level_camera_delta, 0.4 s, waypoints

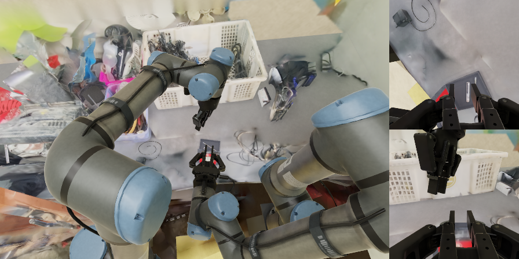R 39 819 291, 13 28 95, 99 -1 -13, 19. L 5 814 389, -23 92 -32, 54 40 74, 26. Camera 952, -2 91 42, 100 2 0

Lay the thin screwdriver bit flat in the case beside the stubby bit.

R500500500500500500481 L384383503501500500501
